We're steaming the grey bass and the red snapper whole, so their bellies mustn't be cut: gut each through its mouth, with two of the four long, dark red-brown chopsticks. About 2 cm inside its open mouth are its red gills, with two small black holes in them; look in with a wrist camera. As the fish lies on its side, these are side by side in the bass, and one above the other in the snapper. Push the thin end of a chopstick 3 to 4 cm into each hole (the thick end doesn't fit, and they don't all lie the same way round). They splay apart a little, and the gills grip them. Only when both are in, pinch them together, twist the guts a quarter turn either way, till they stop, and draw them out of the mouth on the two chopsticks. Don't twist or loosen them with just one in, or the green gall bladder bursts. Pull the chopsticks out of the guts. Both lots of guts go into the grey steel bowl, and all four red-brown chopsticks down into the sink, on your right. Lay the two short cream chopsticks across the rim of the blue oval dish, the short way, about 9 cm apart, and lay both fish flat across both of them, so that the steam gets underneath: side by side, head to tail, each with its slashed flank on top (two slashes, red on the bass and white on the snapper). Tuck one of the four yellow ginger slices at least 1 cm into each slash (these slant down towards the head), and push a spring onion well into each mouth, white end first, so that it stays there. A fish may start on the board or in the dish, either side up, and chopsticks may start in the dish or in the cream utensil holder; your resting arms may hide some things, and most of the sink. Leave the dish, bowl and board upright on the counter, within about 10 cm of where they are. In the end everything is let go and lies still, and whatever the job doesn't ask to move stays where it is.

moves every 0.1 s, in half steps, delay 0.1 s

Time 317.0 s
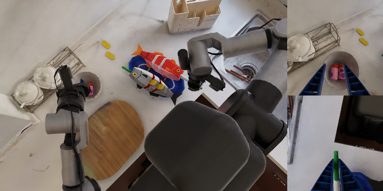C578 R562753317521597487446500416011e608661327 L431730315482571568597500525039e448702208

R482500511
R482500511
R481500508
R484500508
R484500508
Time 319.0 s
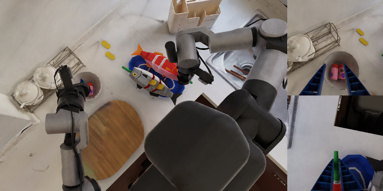C578 R552753323521597487446500416011e600667330 L431730315482571568597500525039e448702208

R493500502
R492500504
R495500504e492490507
Re495488506
hold
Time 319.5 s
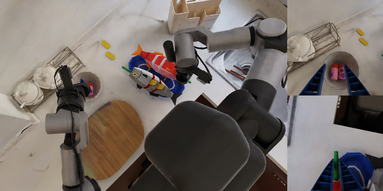C578 R550754324522597486447500415011e599667331 L431730315482571568597500525039e448702208

hold
hold
R500500500500500500517
R500500500500500500517
R500500500500500500512
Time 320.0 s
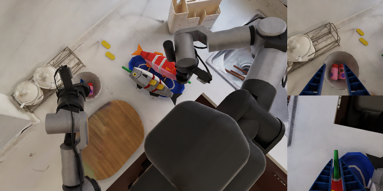C578 R550753324522597486447500416026e598666331 L431730315482571568597500525039e448702208

hold
hold
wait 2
R500466500
R500432500
R496418505
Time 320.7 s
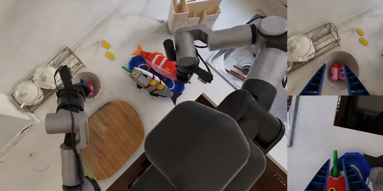C578 R551747323522596486446500416028e599662331 L431730315482571568597500525039e448702208

R496418505
R498418506502498501514
R498418506502498501514e504438501
R499452504502500501508e502458501
R498486506
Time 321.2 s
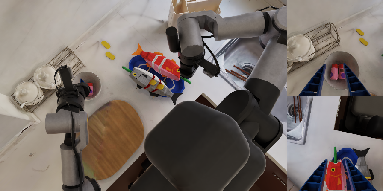C578 R550728324521597486446500416041e600651332 L431730315482571568597500525039e448702208

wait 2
R498500499e499502502
R494502501499496502500e497504500
R489504504499490504500e496504502
R484506508501486506500e495504504
R480508510500484507500e492506504
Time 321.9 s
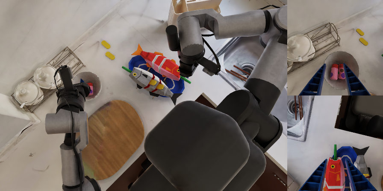C578 R549729325520597487452498413041e600650332 L431730315482571568597500525039e448702208

R474510511498480509500e492508504
R470510513500478510500e489510504
R464512515500474513500e488510506
R460512517500470513500e486510505
R458512519502468514500e484510505
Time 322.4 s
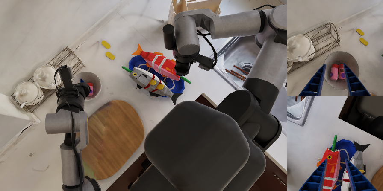C578 R541732328513599490473494404041e597653334 L431730315482571568597500525039e448702208

R456514519502464514500e484512505
R454514521503460512500e480512507
R449514522505458514500e477512508
R446512522506456515500e478510506
R446512522508454513500e478510506
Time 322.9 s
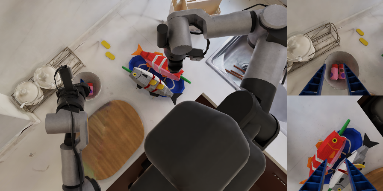C578 R528735333502600496512496401041e591655335 L431730315482571568597500525039e448702208

R445512524509452514500e475510506
R442510524510450513500e475510506
R442510524512448511500e470510507
R439508522514448511500e470510507
R440508523516446509500e468508506
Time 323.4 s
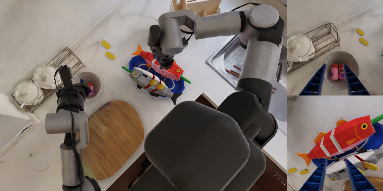C578 R513738339491599505556510418041e585658337 L431730315482571568597500525039e448702208

R439506522517444508500e468506506
R439504524520446507500e466506505
R438502523520444507500e468504503
R440500523521444506500e468502503
R442498521522446504500e466502502
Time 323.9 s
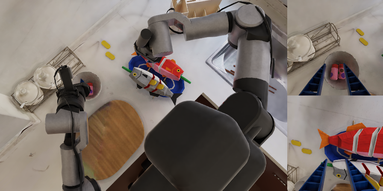C578 R498739345479597514588525460041e577659338 L431730315482571568597500525039e448702208

R443498520523446502500e466502502
R443496520524446501500e464500501
R443494520526448499500e464500501
R444492518527448500500e466498499
R446492515527450498500e468498499
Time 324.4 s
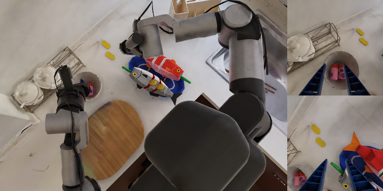C578 R483738350469592523595529514041e568659338 L431730315482571568597500525039e448702208

R451492516527454498500e468498499
R450490513526456499500e471496498
R456490512525458496500e474496498
R457488510524462495500e472496497
R458488509524464495500e474496498
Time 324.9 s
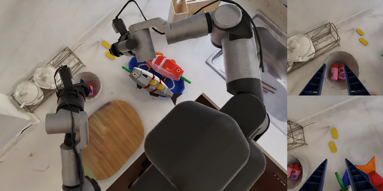C578 R471736354461587530581517556041e562659338 L431730315482571568597500525039e448702208

R464488508522468497500e480496497
R468490506518472496500e482496497
R472492507515476496500e484496498
R476492505514480498500e487496498
R482494504512484497500e490498497
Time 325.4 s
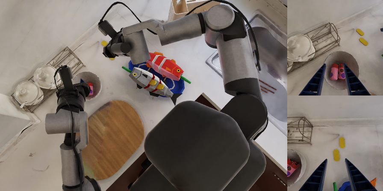C578 R464734355456583534565504576041e557658337 L431730315482571568597500525039e448702208

R486494502510488497500e491498498
R492496501506494499500e496498499
Re500498500
hold
hold
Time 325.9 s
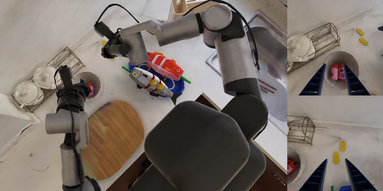C578 R462733356455582535561500579041e555660337 L431730315482571568597500525039e448702208

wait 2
R494536505e494524495
R489618512500500503500e482578481
R503692502e478620466
R522680487496502495500e485606464
R522592487498502493500e496552479
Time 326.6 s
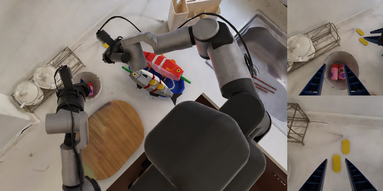C578 R461761357454581535560500580041e553672333 L431730315482571568597500525039e448702208

R508524496
hold
hold
hold
R503504500
R503506500
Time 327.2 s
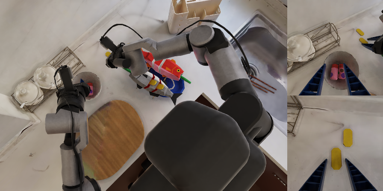C578 R462764356455582535561499579041e552677331 L431730315482571568597500525039e448702208

R501506498
R500506500
R500506500
R500508500
R501508498
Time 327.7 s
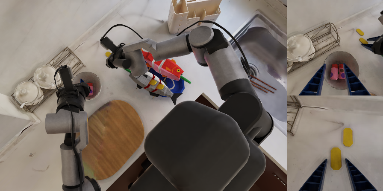C578 R461765356454582536561499579041e552678331 L431730315482571568597500525039e448702208

R500500500
R500500500
hold
hold
hold
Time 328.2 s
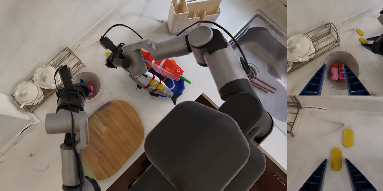C578 R461765357455582535561499579042e551678331 L431730315482571568597500525039e448702208

R500498500
R500498500500500500494
R500498500502500501494
R500500500502500501488
R503502500500500500488
R503500500500500500488
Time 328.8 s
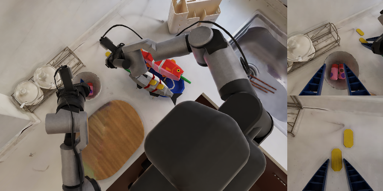C578 R461764356454581536561499579027e551678331 L431730315482571568597500525039e448702208

R502500501500500500488
R502500501500500500488
R502502501500500500494
R502500501500500500494
R502466501500500500494
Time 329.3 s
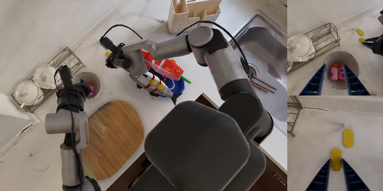C578 R461764356454581536561499580025e552677331 L431730315482571568597500525039e448702208

R502430501500500500504
R495442504
R493478502
hold
hold
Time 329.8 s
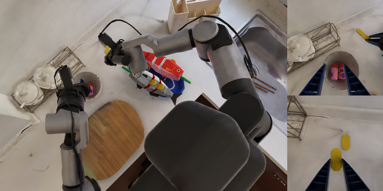C578 R461756357454581536561499580025e553673333 L431730315482571568597500525039e448702208

R499496502e502498501
R490488507504496505500e503498502
R477474518510492510500e506496502
R471462526515488514500e509496504
R461448528520484517500e512494504
R457438530523480520500e515494506
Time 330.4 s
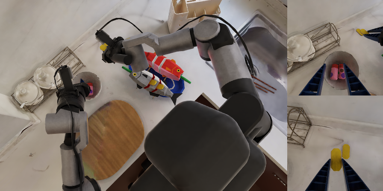C578 R455748361444573539553496584025e555672334 L431730315482571568597500525039e448702208

R454428528526474522500e518492506
R454418525530472523500e520490507
R455412516534468521500e520490507
R456406505537464520500e522490507
R462404494541460518500e525488506
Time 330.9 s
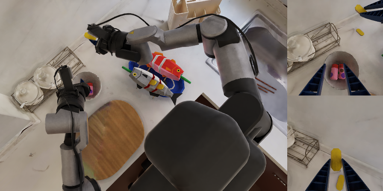C578 R442726366420547537530477593025e560669336 L431730315482571568597500525039e448702208

R472408481544456515500e527486508
R480416470543454512500e528486506
R490428460547454508500e528486506
R500442450549454504500e528484506
R511458446550452500500e528484506
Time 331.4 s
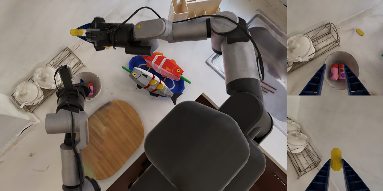C578 R436705356405527514495440580025e566666337 L431730315482571568597500525039e448702208

R522480447550452493500e529484504
R533498452551454488500e528482503
R544512458549458484500e528482503
R551526468549460482500e528482503
R557538480550462477500e526484502
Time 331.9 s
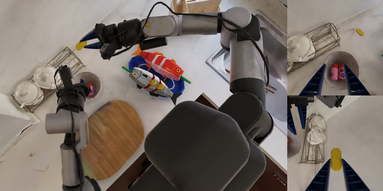C578 R444705345407536490464416540025e572662338 L431730315482571568597500525039e448702208

R565546494546466475500e524484501
R568548506542472474500e524484501
R570550517540476473500e523486500
R569544524538478473500e521488498
R566538532534482475500e518488499
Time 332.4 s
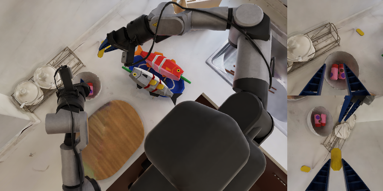C578 R461717345423562485439422491025e578658338 L431730315482571568597500525039e448702208

R561534536530486477500e516488499
R553528532526488479500e514490498
R544520528519492484500e511494498
R532512521514494488500e508496499
R520508513509496492500e506496499
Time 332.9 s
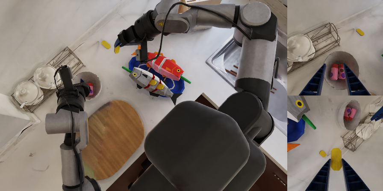C578 R475725353438578494428440466025e581656338 L431730315482571568597500525039e448702208

R506502505e503498500
hold
hold
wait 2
R515506494506492495500e504492501
R548526479523474480500e508474499
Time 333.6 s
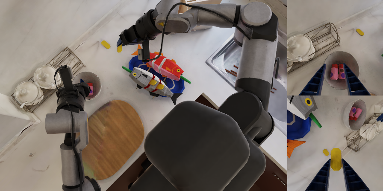C578 R477726354439579495427442463025e582655338 L431730315482571568597500525039e448702208

R594544468542454461500e513454500
R627546470549442452500e518444496
R636536485549444452500e523444492
R620520497540454460500e524454491
R577508498524470475500e518470493
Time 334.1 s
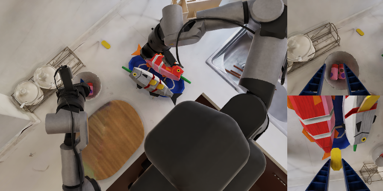C578 R507736349474596511443494418025e586644337 L431730315482571568597500525039e448702208

R530502500509488492500e508488496
R507500500
hold
hold
hold
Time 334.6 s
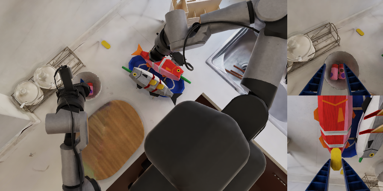C578 R511737349477596514447500415025e588642336 L431730315482571568597500525039e448702208

R498502499
R498504499
R497508498
R497508498
R498508499
R500508500
R500510500
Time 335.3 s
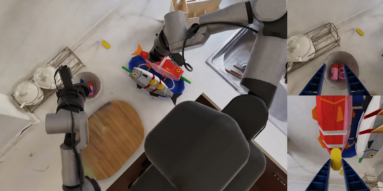C578 R510738349477596514448500415025e587642336 L431730315482571568597500525039e448702208

R500510500
R500508500
R500506500498498499500
R500508500
R500508500
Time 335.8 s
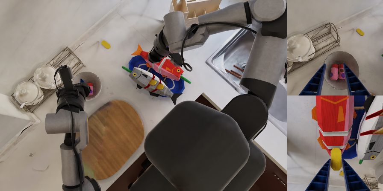C578 R510739349477597513449500414025e586643337 L431730315482571568597500525039e448702208

R501510498
R500508500
R501506498
hold
R502506497
R504506495
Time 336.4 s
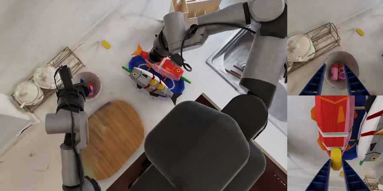C578 R510741349477597513448500414025e586643337 L431730315482571568597500525039e448702208

R505508496
R505508496
R504506498
R504506498
R505506496
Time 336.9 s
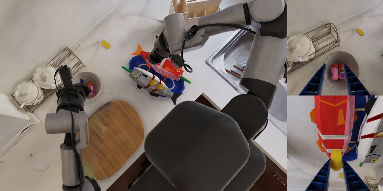C578 R511742348477597513449499414025e586644337 L431730315482571568597500525039e448702208

R505508496
R507508498
R505508496
R508508496
R506508495
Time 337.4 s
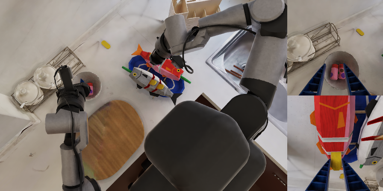C578 R512743347477597513449499414025e587644337 L431730315482571568597500525039e448702208

R505508496
R504506498
R503504500
R501502498
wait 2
R501502498500502500514
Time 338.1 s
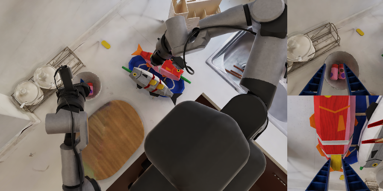C578 R512744347477597513449499414025e587644337 L431730315482571568597500525039e448702208

R501502498500502500513
R501502498500500500509
hold
hold
hold
